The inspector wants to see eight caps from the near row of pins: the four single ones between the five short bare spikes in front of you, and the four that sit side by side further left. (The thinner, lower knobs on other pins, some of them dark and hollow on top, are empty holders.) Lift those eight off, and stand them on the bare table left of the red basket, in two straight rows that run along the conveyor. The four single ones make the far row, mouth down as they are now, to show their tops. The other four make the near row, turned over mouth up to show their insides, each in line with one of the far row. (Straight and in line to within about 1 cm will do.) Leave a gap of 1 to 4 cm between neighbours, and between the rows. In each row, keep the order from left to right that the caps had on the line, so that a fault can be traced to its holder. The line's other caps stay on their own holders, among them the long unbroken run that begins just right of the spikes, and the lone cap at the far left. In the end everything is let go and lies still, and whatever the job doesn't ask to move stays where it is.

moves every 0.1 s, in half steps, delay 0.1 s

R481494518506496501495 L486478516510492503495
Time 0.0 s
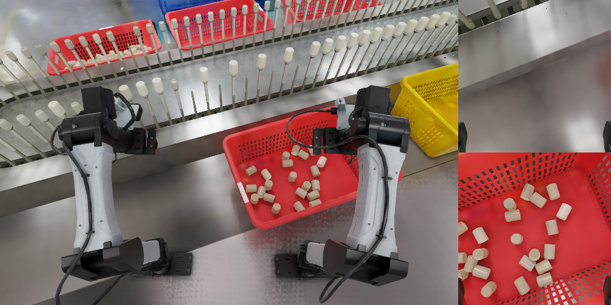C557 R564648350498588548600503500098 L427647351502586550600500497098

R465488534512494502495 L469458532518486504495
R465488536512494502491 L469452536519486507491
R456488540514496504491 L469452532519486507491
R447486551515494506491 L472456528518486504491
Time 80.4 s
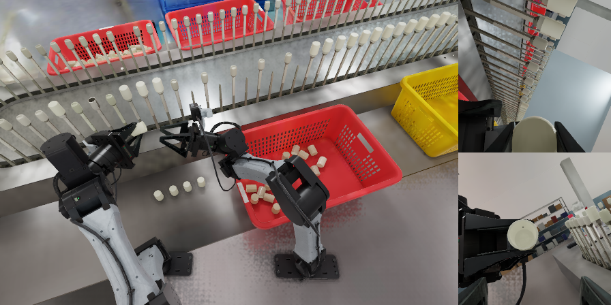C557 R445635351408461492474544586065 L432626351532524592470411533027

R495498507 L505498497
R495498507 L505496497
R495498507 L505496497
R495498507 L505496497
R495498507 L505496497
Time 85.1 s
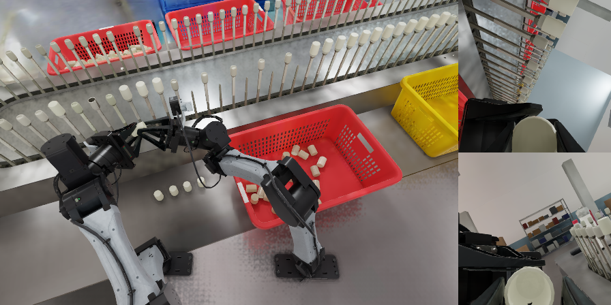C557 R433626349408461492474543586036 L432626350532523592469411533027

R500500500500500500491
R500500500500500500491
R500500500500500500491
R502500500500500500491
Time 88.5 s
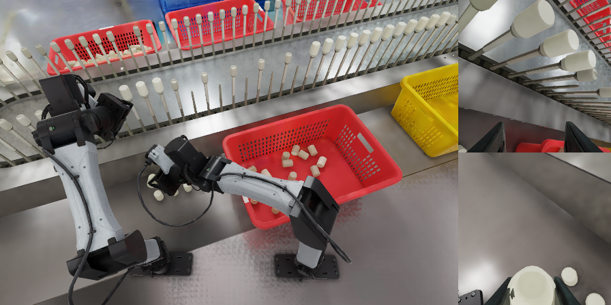C557 R432672331421560511530524592028 L422626367509561579563435542043

R483560492518514458500 L473482533498508562500
R487562494517514462500 L474484531498506560500
R489566494515514466500 L474484529496506556500
R494560499512512473500 L477484523498504546500
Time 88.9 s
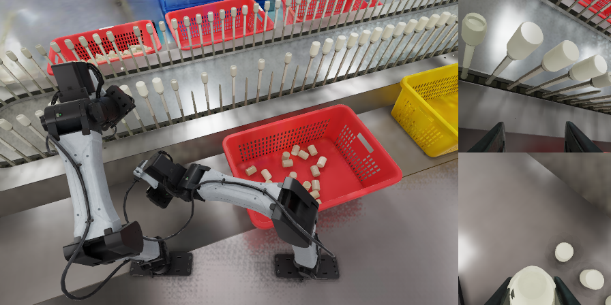C557 R430684327438577518538509592028 L421626372498563577581456539043

R498566502509510481500 L477482521498502542500
R500568502506508489500 L479482519498502542500
R502578500503506490500 L481482520498504542500
R509572495499506490500 L482486514500502532500
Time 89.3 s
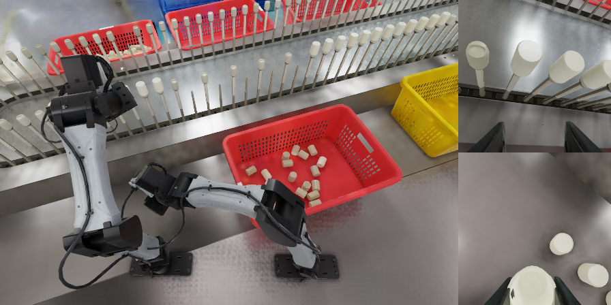C557 R429693328445580524541501591028 L419625375489564576589472537043

R515588492498504488500 L482484516500502532500
R513592492497504492500 L483482520499502534500
R516602490495504493500 L485480524499504538500
R517584490495504491500 L485482520500502530500
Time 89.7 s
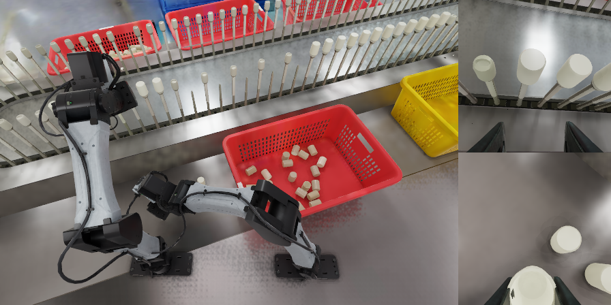C557 R429705327447581525541499591028 L418626377482564575593486534043

R522578489495504491500 L477496537502500529500
R517566490495504495500 L471506552502500527500
R518564488495504495500 L473520553499500524500
R509546493494504497500 L478540545492500517500
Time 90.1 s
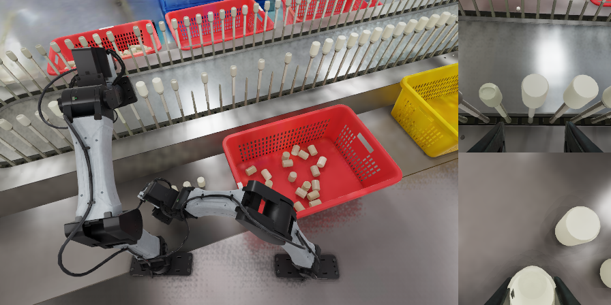C557 R430714327449582525542498591028 L415625383476559577594496533043

R499524496498502502500 L481538538494498513500
R492508499497502506500 L483530534497498510500
R490506499497502506500 L484524528497498508500
R492506499 L485520522497498506500
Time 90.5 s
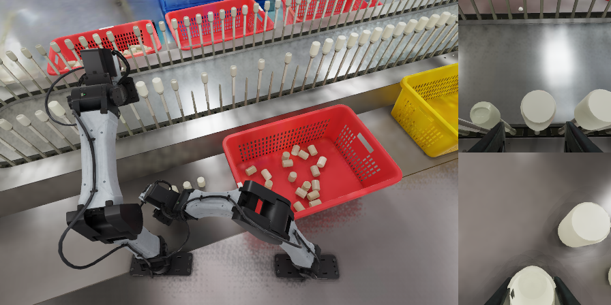C557 R429715327448581525542498591028 L413630388474560576595500532043

R494506499 L487520520
R494502497 L491518521498498500500
R494502497 L493520521
R494502497 L495520524501498496500
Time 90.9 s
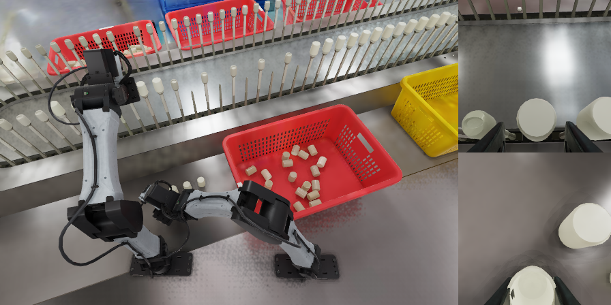C557 R429715327448582525542498591028 L413632390474560576595501532043

R494502497 L497516524
R494502497 L496514518
R494502497 L496512514
R496502497 L496510512
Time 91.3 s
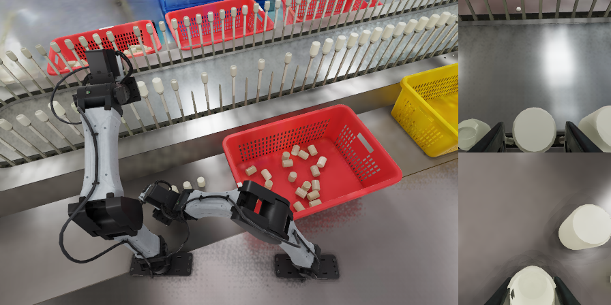C557 R429715327448581525542499591028 L413633391474560576595501532043

L497510510
L497510510
L497510508
L497506508
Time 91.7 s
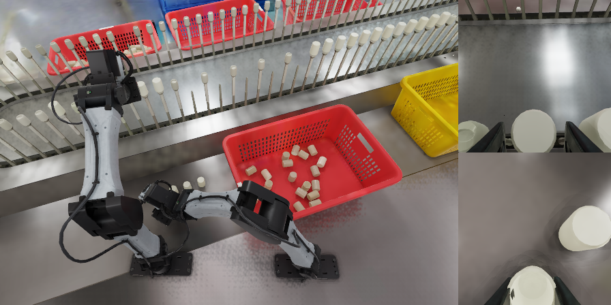C557 R429715328447581526543500590028 L413633392474560576595500532043

L497506508
L497506506
L497504506
L497504506
L497504506
L497504506
L497504506
L497504506
L497504506
L497504504
L497502504
hold
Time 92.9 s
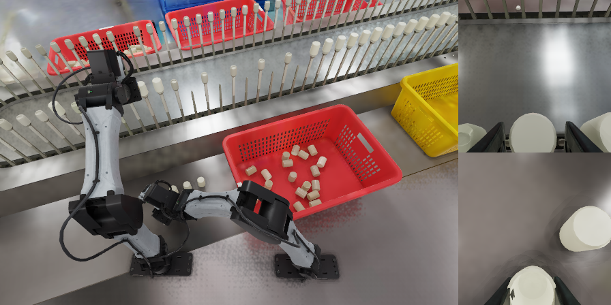C557 R428715327447581525543500590028 L413634393474560576595500532043

hold
hold
hold
hold
R502502500502500500515 L498496500500500500495
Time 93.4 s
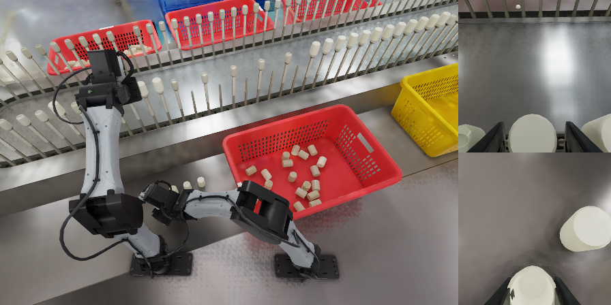C557 R428715327447581525543500590028 L413635393474560576595500532043

R500502500502500500515 L500496500500500500495
R502500500502500500508 L500496500500500500491
R504498501 L500492498502500500491
R504496503 L500492498502500500491
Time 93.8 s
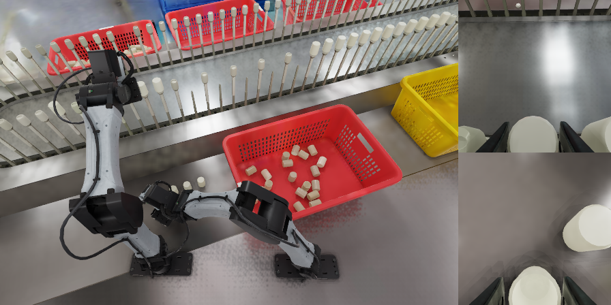C557 R428716327447581525543500591042 L412635393474561575595500533031

R504496503 L500492498502500500491
R504496503 L500492498502500500491
R504496503 L500492498502500500491
R504496503 L500492498502500500495
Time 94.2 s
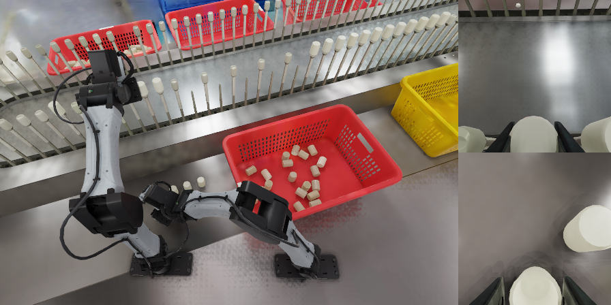C557 R428716327447581525542500591042 L412635393474561575595500532027

R504496503 L500492498502500500495
R501476504503502505500 L500492498502500500495
R501456504505502509500 L500492498502500500506
R499434504506502513500 L500472498504500501500
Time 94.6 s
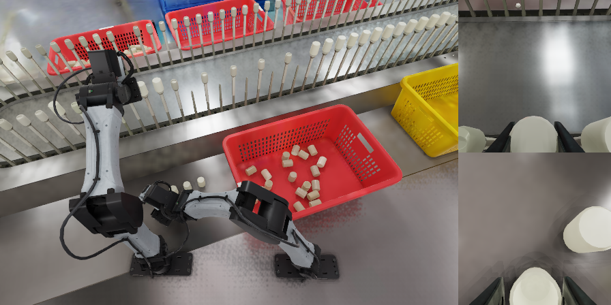C557 R428716327447581525542500591042 L412635393474561575595500533027

R497412504506502517500 L500454498508500503500
R502386502508502517500 L503436492514500504500
R506370501506502517500 L506438483515500506500
R510366501504502513500 L513448467514498500500
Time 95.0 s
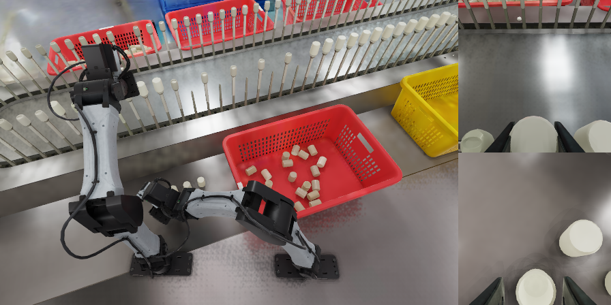C557 R429707327444579526542501591042 L412627393474556579595498533027

R507360505506500515500 L519448452517498492500
R501370506506500517500 L517450448517496490500
R507370511503500523524 L521474450513496480500
R514370516502498527524 L521502463507496467500
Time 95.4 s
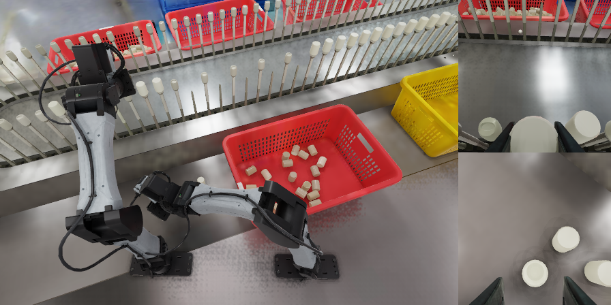C557 R430694326441577526542501591054 L414619385474549583594492534027

R516386516501498524511 L519518476500498468500
R521394523500496530500 L520524474499496462500
R524406528497492536500 L522520469500496456500
R529416526495490540500 L524516459501494448500
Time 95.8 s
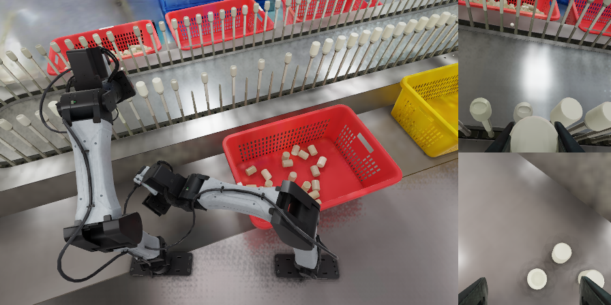C557 R430681329430567524540509591065 L416621382482553583590474536027

R535428521493488537500 L528512457504494444500
R534432515491486537500 L530514458504494444500
R533434513491484537500 L532516460504496442500
R533432513491484539500 L532518460502496442500
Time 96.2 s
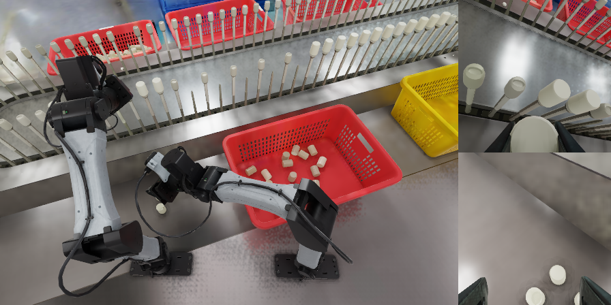C557 R433672334417552519533519592065 L419621376492553584578450539027

R535432511491484539500 L534518460502496442500
R535432509489486537500 L535516462504496442500
R535432507487486537500 L533514462504496442500
R535432507487486539500 L533512462504496442500
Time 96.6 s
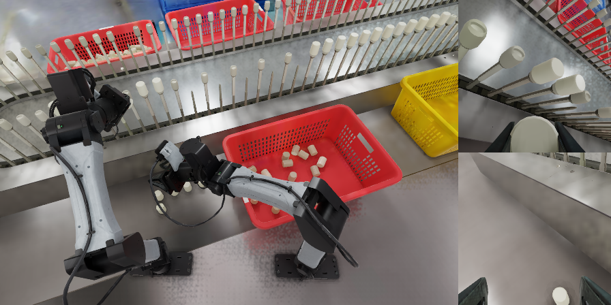C557 R436664338407534512522527594065 L421623370503552585559430540027

R537434507487484539500 L533512464504498442500
R537436507485484536500 L533514464504498442500
R537438507485484536500 L533514464502498442500
R537440507483484534500 L538508457504498442500
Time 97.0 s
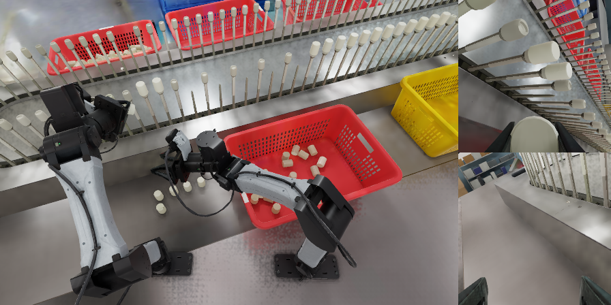C557 R439654342401511506509533594065 L424624364513547587535415540027

R537448509482484532500 L541502453508500443500
R535458513480484530500 L541498449509500447500
R532470517478484527500 L541498449507500447500
R528486520475486523500 L541502453505502448500
